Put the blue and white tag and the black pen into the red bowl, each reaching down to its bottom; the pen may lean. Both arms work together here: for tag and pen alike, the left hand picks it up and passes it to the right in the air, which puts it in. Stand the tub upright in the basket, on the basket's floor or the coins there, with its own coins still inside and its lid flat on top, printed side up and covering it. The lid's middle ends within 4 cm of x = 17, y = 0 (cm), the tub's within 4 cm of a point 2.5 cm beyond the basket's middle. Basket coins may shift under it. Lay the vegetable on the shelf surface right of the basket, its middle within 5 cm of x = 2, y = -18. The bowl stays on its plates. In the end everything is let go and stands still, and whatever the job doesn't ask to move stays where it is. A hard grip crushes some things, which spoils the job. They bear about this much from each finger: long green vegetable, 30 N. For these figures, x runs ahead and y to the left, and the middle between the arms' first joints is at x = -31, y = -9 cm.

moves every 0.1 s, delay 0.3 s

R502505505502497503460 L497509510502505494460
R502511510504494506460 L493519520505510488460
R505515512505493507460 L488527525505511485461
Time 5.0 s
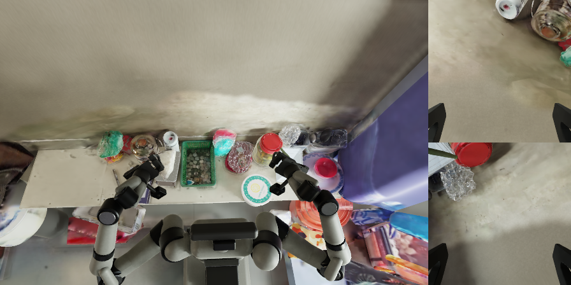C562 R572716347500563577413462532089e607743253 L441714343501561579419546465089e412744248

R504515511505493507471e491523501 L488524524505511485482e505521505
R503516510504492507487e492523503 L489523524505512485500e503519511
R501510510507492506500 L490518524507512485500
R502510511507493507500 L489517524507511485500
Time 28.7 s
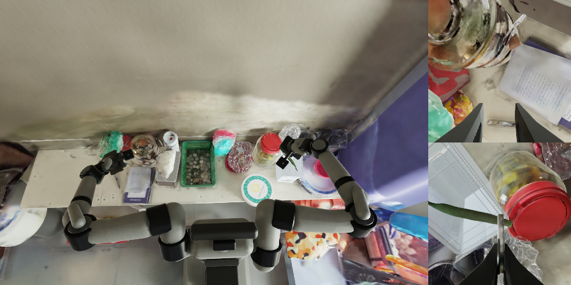C562 R594764377501596526422484561004e611688283 L395779371524587543544529415026e406691276

R532503501502509495500 L493512494496480497500
R532506500502509496500 L495512495497481497500
R531507499502508497500 L496514495496481497500
R532508499502508498500 L496515495496481496500
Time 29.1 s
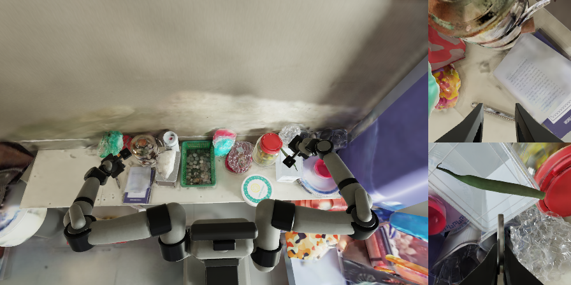C562 R607764378511595529429488569004e611687281 L390783368513588545568525431026e406691276

R532508500502509498500 L496514495496481496500
R531510499502509498500 L494514494496481497500
R530510498502508499500 L493514494496481497500
R530511498503508499500 L492514494496480497500
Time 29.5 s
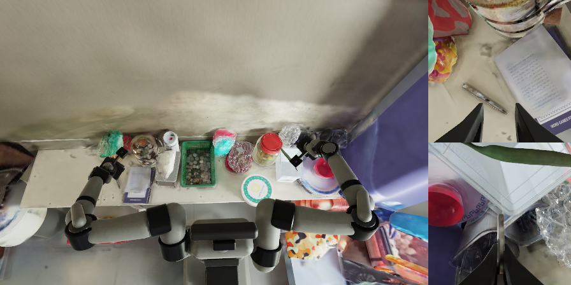C562 R619766378518594529437488576004e611687281 L387787367505590544585519451026e406692277

R531511499503508499500 L492514494496480497500
R529512498503508500500 L492514495496481497500e494513506
R529512499503508500500 L492513495497481497500e494514506
R527512499503508500500 L494519489495481497500
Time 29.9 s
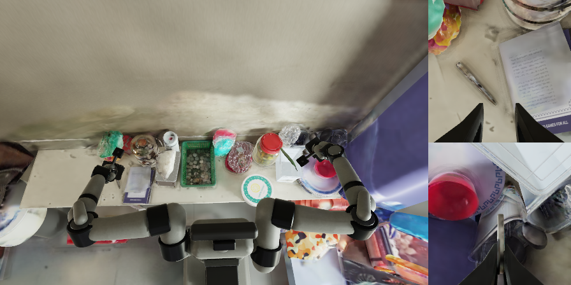C562 R630770378522593530445486583004e611688282 L383791365497592540596514475026e405695280

R527513499503508501500 L492525481492480497500
R527512500504507501500 L493517492495480497500
R527512501504507500500 L494513496497480497500
R514507503503505500500 L497510497498488498500
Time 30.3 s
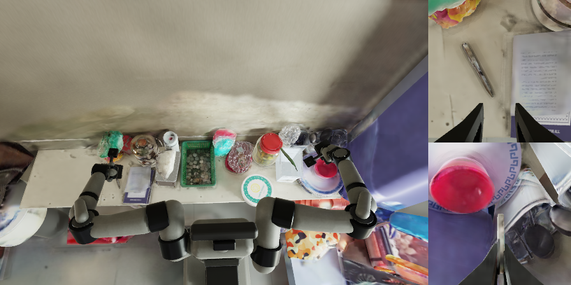C562 R642774377526591531455483588004e612690283 L379795363489594534599511502026e404699282

R512506503502504501500 L498511495498490498500
R514505503503504501500 L496510495497488497500
R517507502503505501500 L495510495497488497500
R507505502502502501500 L499507498498493498500
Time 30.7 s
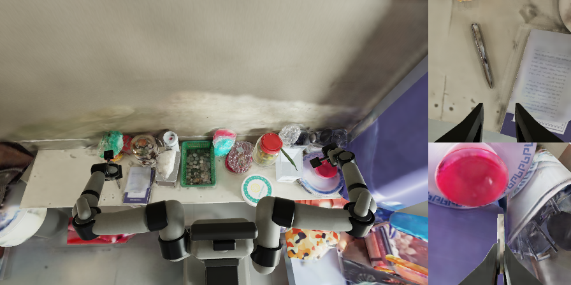C562 R651777376529590532462481590004e613693285 L377798362485594529597509521026e404703285

R505504504502502501500 L501507498499495499500
R506503504 L500506497499494499500
R508503503502503501500 L498507496498493498500
R506503502 L498507497498494498500
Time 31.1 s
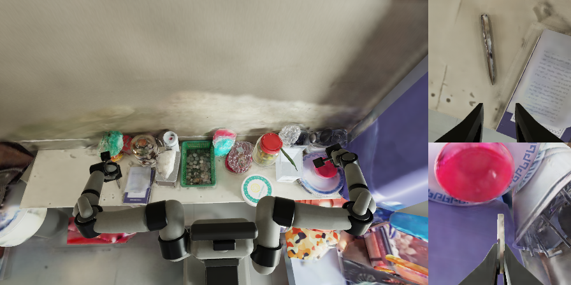C562 R656779376530590532466479592004e613695286 L375800361483595525594508533026e404705287

R505503503502502501500 L500506498499495499500
R506503503 L501506498499495499500
R505504503502502500500 L500507497499494498500
R503502503 L500506497499496499500
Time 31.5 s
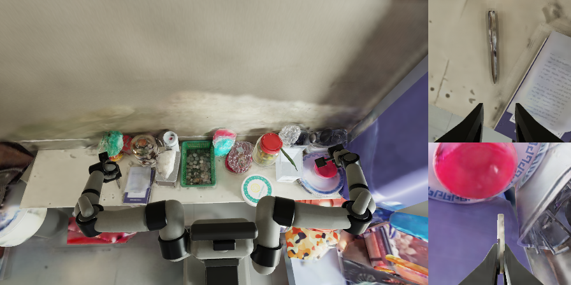C562 R659780376531590532469478592004e613697287 L374801360482596523591508540026e404707288

R500501503 L501504498e503498505
R499501503 L502503500e503497505
R499501503 L503501502
R499501503 L504499506
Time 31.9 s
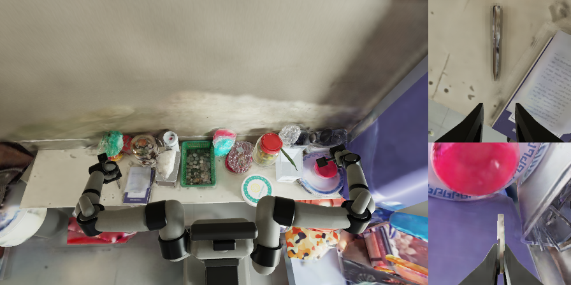C562 R661781376532589532471477593004e613697287 L373802359481596520589508545026e404707288

R499500502 L503501502
L502502500
L502502499
hold
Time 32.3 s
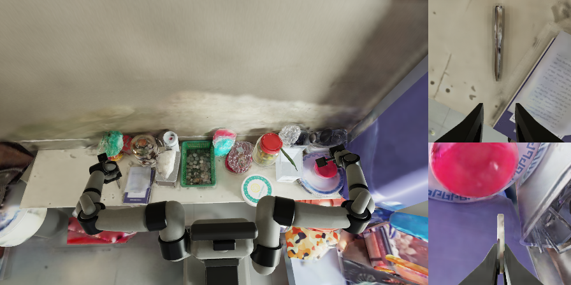C562 R660781376531589532471477593004e613698287 L373802360481596520589508545026e405707289

hold
hold
hold
hold
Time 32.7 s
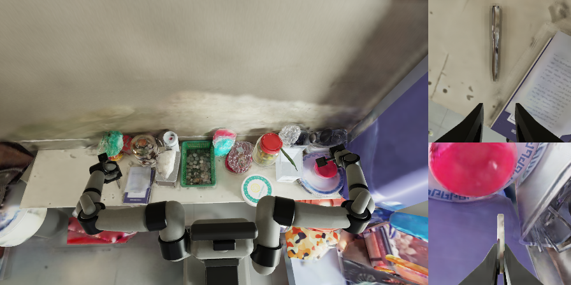C562 R660781376531589533471476593004e614698287 L374802360482596521589507545026e405707289

hold
R501515499 L498513500
R501530497 L496526499
R499538494 L497532497
R498539493 L498533496
R500539494 L496531500
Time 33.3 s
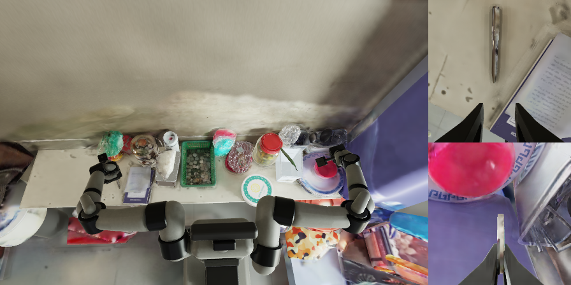C562 R661783377531589534471475592004e614699288 L373805360482596521589507545026e405708290

R501536493 L496528499
R499538494 L497531498
R501536497 L497530500
R501534497 L497529500
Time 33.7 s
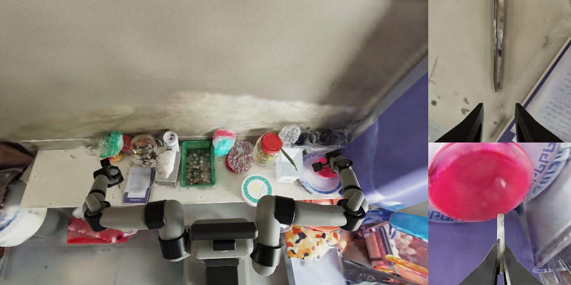C562 R661799375531589533471475593004e614708291 L371819358482596520589507545026e406717293

R499522498 L500519499
R501517501 L499513503
R505514504 L496510507e508508513
R503516502e500521501 L496509507e509508514
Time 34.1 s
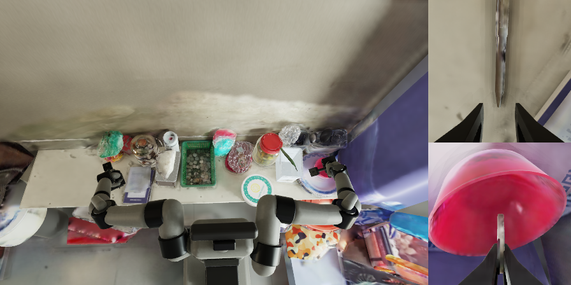C562 R661811374530590533472476593004e614716293 L371829358483596520589507545026e407724297

R496515499e501515499 L501506505
R496515496497498501500 L501503507
R499514497497499501500 L497502506
R501512499 L497502505
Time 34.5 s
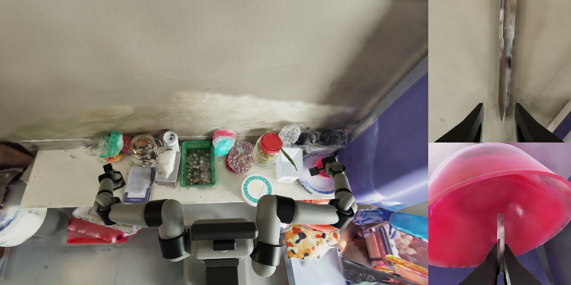C562 R664813377532588535472473592004e614721294 L369833359483596520589507545026e410728300

R500510500 L499503504
R500510500 L499504504
R500511499 L498504503
R499509498 L500503502
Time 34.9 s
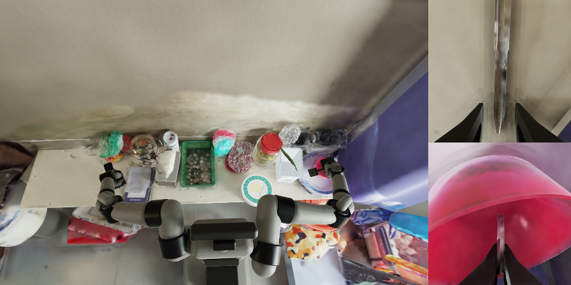C562 R664817377531588535472474592004e613725295 L368834361482596521589507545026e411730302

R498507498 L500502501
R499504498 Le503500504
R499502497
R499502497
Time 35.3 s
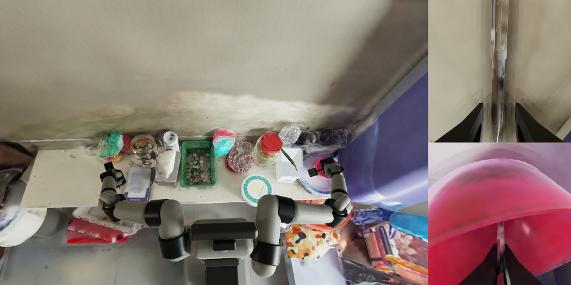C562 R664820377531589534472474592004e612728296 L368835362482596521589507545026e412731304

R499502497 L501499502
R499502498
hold
hold
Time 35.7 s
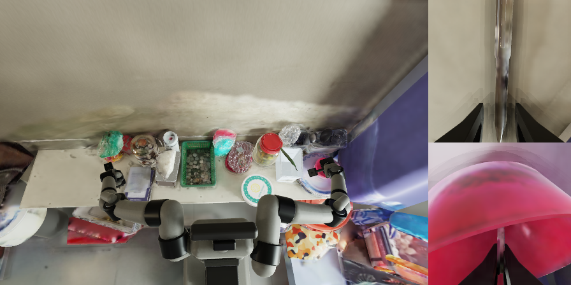C562 R664820377531589534472474593004e612728296 L367836362482596520589507545026e413731304

hold
R500500499500500500518 L500499501500500500474
R500500500500500500518 L500499501500500500474
R500500500500500500512 L501500501500500500487
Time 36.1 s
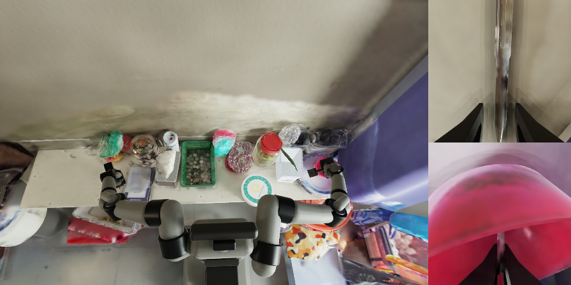C562 R664820377531589533472475593004e612728296 L367836362482596520589507545026e413731304

hold
hold
hold
hold
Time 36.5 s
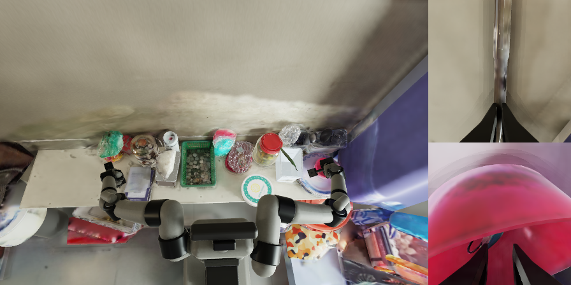C562 R664820377531589533472475593021e612728296 L368836362482596521589507545004e413731304

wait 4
R496487496 L503479491
R491475491 L507458482
R495463492 L499440486501503502496
R502458493 L489434495502504504496
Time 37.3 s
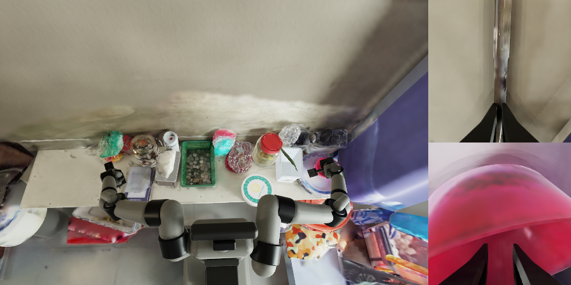C562 R662820376530590533471476592021e613725295 L371835361484597520589506544004e411727302

R502455500 L497452500503511505496
R501456502 L507474499503517505496
R500458501 L513489496502520504496
R499459501 L511489496503519504496
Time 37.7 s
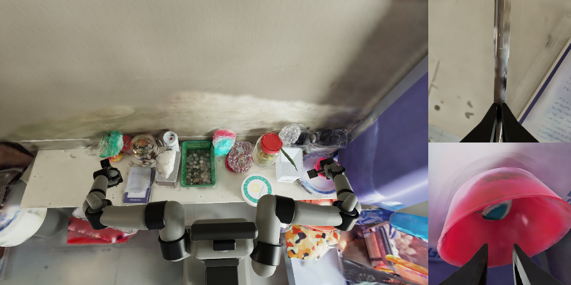C562 R659807373529590532470477593021e615713291 L370811359481595524592508538004e406712292

R496459502501499499500 L508483501505519504496
R492460501502498500500 L508483500504519504496
R485464499502496501500 L510485498503519504496
R481467497503495501500 L511486498504519505496
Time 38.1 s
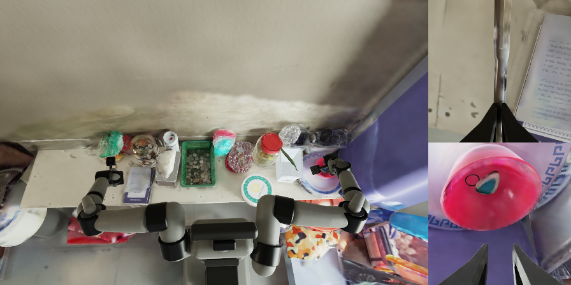C562 R658793372530590533470477592021e614701287 L376807359484593533599513511004e405704287

R476470497504493501500 L511486498504520505496
R473473498505492501500 L511487498503520504496
R470476498505490502500 L510486498503519504496
R469480497505490502500e489474491 L511485499504519504496
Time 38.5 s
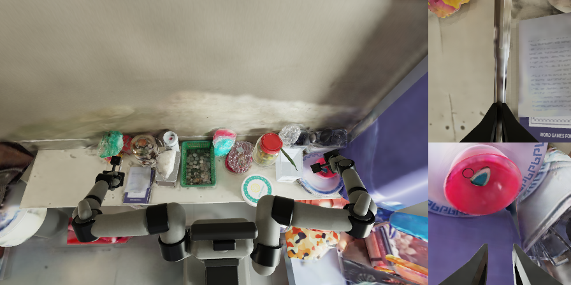C562 R650781370527589536464474590021e612690282 L380802360488590542597520485004e405698281

R469481496504490502500e489475492 L512486498504519504496
R470486492503490501500 L512487498503519504496
R470489490503490501500 L512487497503520504496
R466485494504489502500 L512487498503520504496
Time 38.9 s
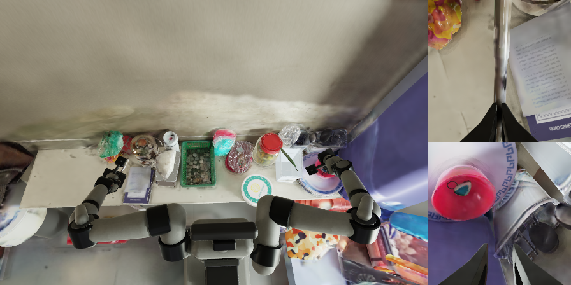C562 R637772370518587546452467581021e609682277 L384796360494587549588528461004e406693277

R468480499505489502500 L511487497503519504496
R469482498505489502500 L512487497503519504496
R466486497504489502500 L513487497503519504496
R465487497504489502500 L513488496503519504496
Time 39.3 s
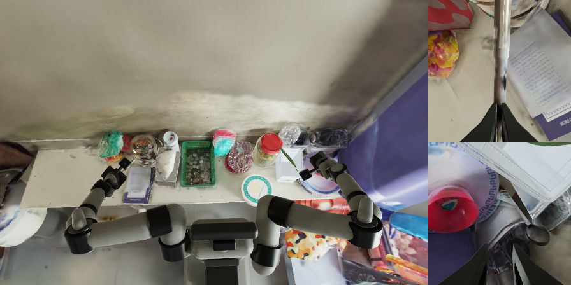C562 R625769366509586550442464573021e605675274 L388790361503584554572536440004e407690273

R464488498504488502515 L513488497503520504496
R465489499503488502515 L512488496503520504496
R465490500503488503509 L511488497503519504496
R465491500503488503500 L508487498503519505496
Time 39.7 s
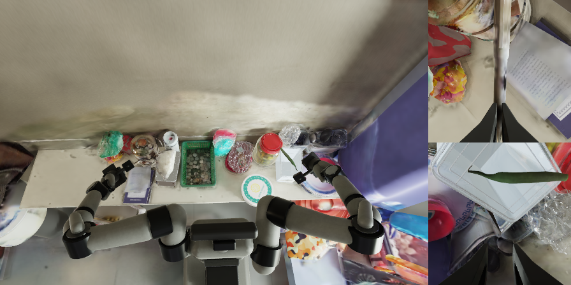C562 R611766364498584554433459562027e603672271 L393785361513582556550543425004e408688270

R465493500503488503500 L508485500503519505496
R465494501503488503500 L508484500504519505496
R466496502502487503500 L508485499504519505496
R464496503502487503500 L508486498503519505496
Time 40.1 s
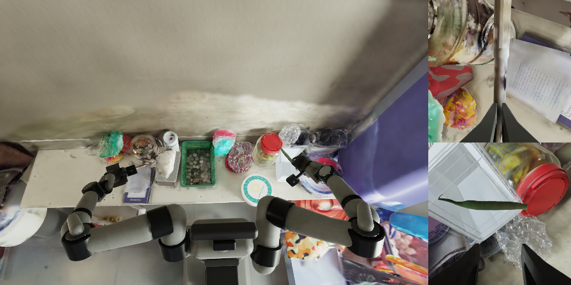C562 R597763363486583555425455549035e602671269 L399780360524580554525549417004e408687269

R463497504502487503500 L509486499504519505496
R463497504502487503500 L509486500504519505496
R464497504502487503500 L511487501504519504496e498497506
R463498504502487503500 L515486503505519504496
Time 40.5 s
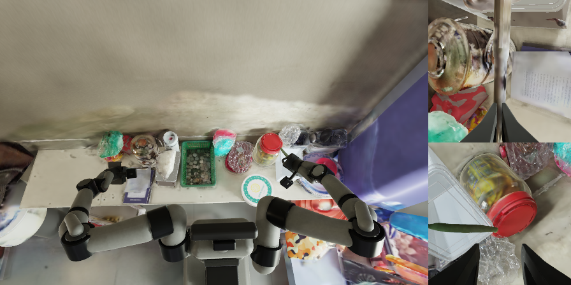C562 R585763363475582552420452536035e603672270 L402774360533580551498554416004e408686270

R462499503502486503500 L521493498504519504496
R463500503502486503500 L523499493502519504496
R463500502501487504500 L530494501505519502496
R463500502501487504500 L535492505507520502496
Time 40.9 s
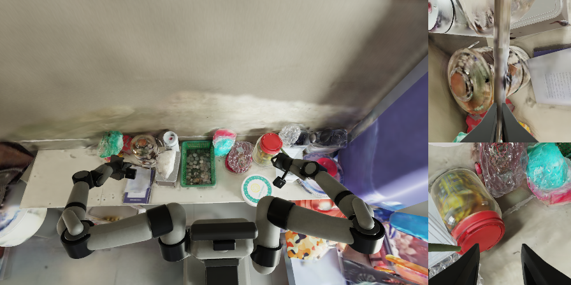C562 R572762364464580549416450520035e606675273 L407769361540580546473558423004e407686271

R464500501501488503500 L540494504506519502496
R466501501501488503500 L541494504506518502496
R477500501501492502500e507518507 L530495503505513501496
R480500501500493502500 L529497503505512501496
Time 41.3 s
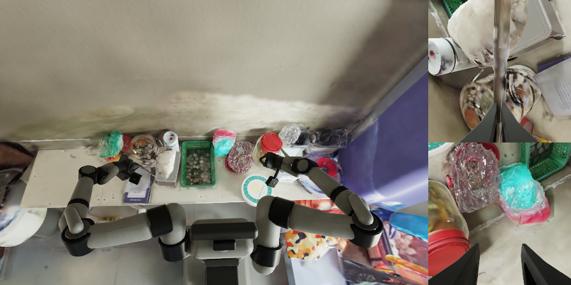C562 R558763365453577543416446505035e609681277 L419767361547579540452561437004e407687273

R479496504502492501500 L533499504506513501496
R476492507504491501500 L537498505506513500496
R478499502501492501500 L537499505505512500496
R478499503501492502500 L537500505506511501496
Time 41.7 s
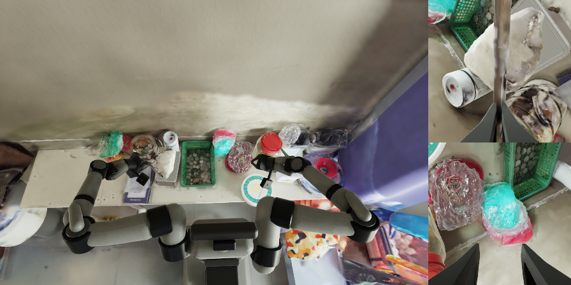C562 R549764364447576537417444496035e611688281 L431767363552578536440563451004e407688275

R478499503501492502500 L541499506506512501496
R487500503501495501500 L528499503504508500496e494510506
R486500502501495501500 L526500504504508500496e493512506
R483500502501493501500 L527510498502508501496
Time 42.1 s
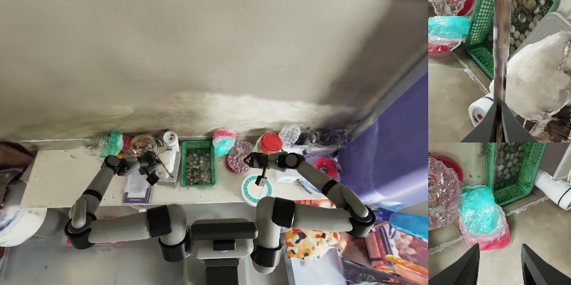C562 R540763364441575532419443486035e613693285 L445767365557576532432565466004e406691278

R478500502501492502500 L535518494500510501496
R485500502501495501500 L529506499502508500496
R486500503500495501500e497507512 L528502503504507500496
R483500503501493501500e496509515 L531503504505509501496
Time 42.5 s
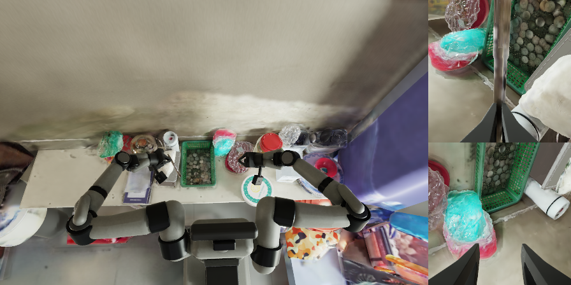C562 R534763364438573527422441479035e613698289 L457768367560575529428566478004e404696281

R477494504502491502500 L541503503505512500496
R482491504503494502500 L529503500503508500496
R485498504501495501500 L527503501503508501496e499524511
R482501504501494501500 L531504502504509501496e501530515
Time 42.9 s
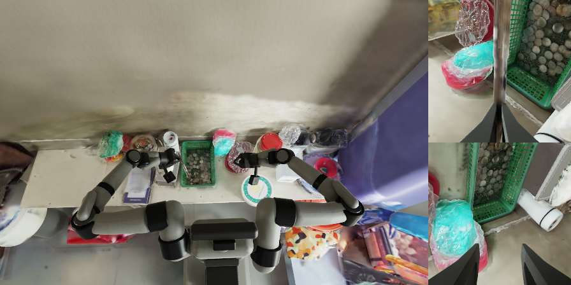C562 R527765364435573521425440473035e612704294 L469768369563573527426567491004e404702286

R476500504502493502500 L541506500504512500496
R483499503502495501500 L529509495501509500496
R488502504 L528504500503508500496
R489505504501498500500 L530506502504509501496
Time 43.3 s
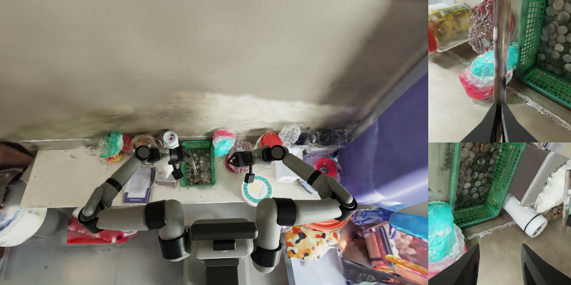C562 R520765365432571516428439466035e611709300 L480769371564573524425566504004e404711292

R486505504 L539504503505511500496
R490504502 L527502501503508500496
R492506501500499501500 L526503501503507501496e513525516
R492509502 L529505502504509502496e517528519
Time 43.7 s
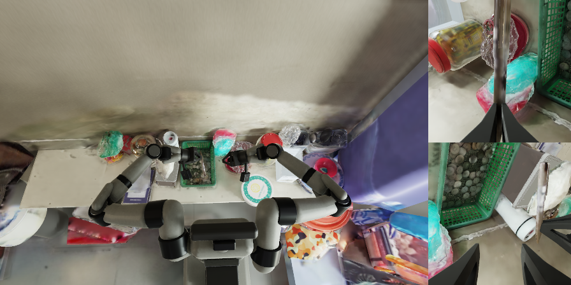C562 R516766366431571515429440463035e609713303 L493770372567571520426565517004e408721299

R490510502 L535503503504509500496
R491507501 L528503501503508500496
R490509503 L514503499501504501496
R490510505 L504502500
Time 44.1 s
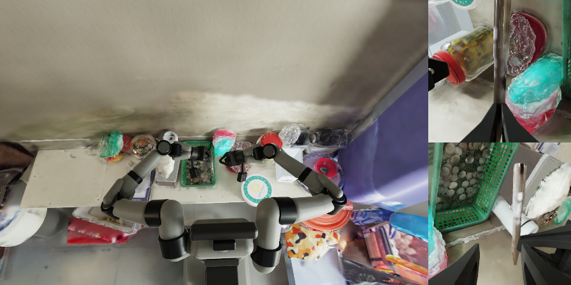C562 R513769366431571514430439462035e608717306 L504770374569571516428563528004e413729306

R489511504
R493506502 L499502499
R494505503 L499502499
R495505503 L499502499
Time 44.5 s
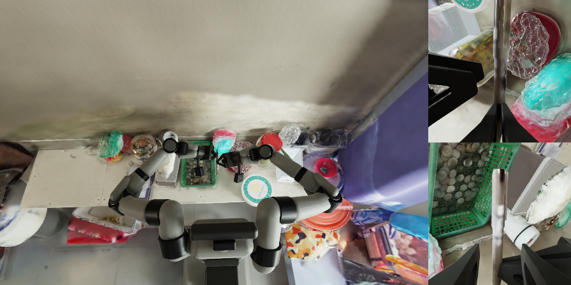C562 R509772366431571514430439462035e606720308 L508770374569571515429562532004e416732309

R494506503 L500502499
R494506503
R494506504
R494505503
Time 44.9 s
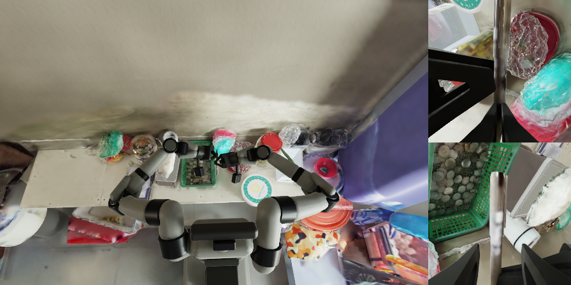C562 R507774367431571514430439462035e605723309 L508771374568572515428562532004e416732309

R496503502
R498501502
R499501502
R499501502
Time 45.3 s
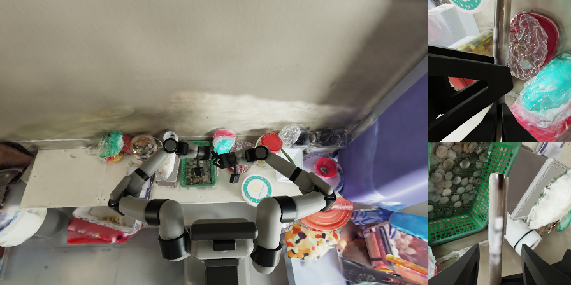C562 R506776367431571514430439462035e604725310 L507771374568572515428562532004e416732309

R499501502
hold
hold
R500500501500500500465
R500500500500500500465
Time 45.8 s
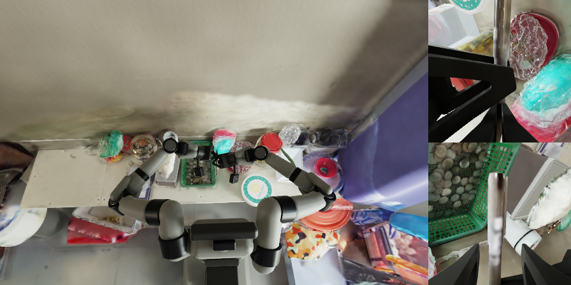C562 R505776367431571514430439462035e604725310 L507771374568572515428562532004e416732309

R500500500500500500479
R499498499500499500493
R499498499500499500493
R499498499500499500493
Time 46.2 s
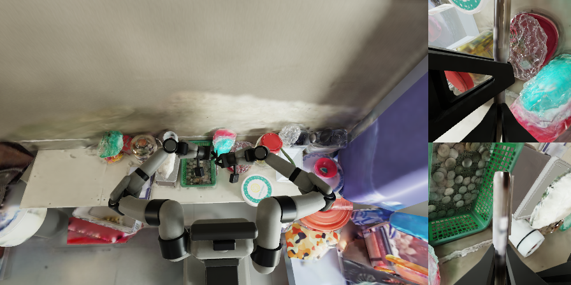C562 R506777368431571515430440463008e604725310 L507771374568572515428562532004e416732309

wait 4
L500499500500500499522
L500500500500500499522
L500499500500500500518
hold
hold
hold
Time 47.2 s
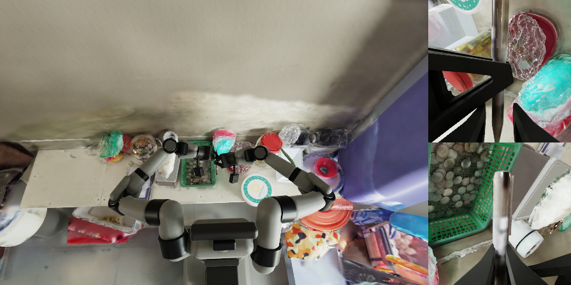C562 R505777368431571514430440462008e604725310 L507772374568572515428562531024e416732309

hold
R513492500499502499493 L497496498
R526484498499504498493 L494492497500500499500
R535479499500505497493 L491491497
R523485502501504498493 L493492499
R525492504499507496493 L499497496500498498500
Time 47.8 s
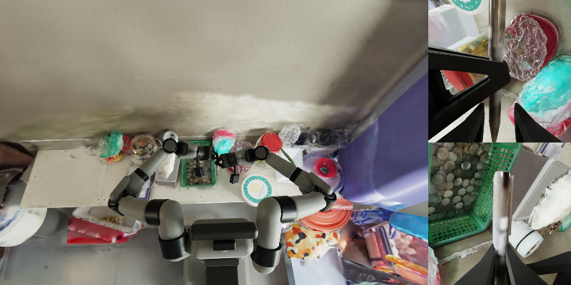C562 R507775367431572514429439464008e605723309 L507771373568572514428562531024e415732309

R530494504498510495493 L503501492498497497500
R537495507499512493493 L503503491498497497500
R538497506498513493493 L503507491498497497500
R538497504497514493493 L506509490498497497500
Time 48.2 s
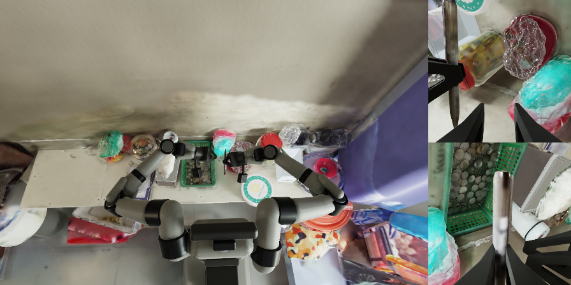C562 R519770367436575518424442471008e609713302 L506769371570570515429564529024e413730306

R536497505498512493493 L506510491498498497500
R536496506498512493493e503483484 L507510490498498498500
R537497505498513493493 L507511490498497498500
R536497506498513493493 L506510490498498498500
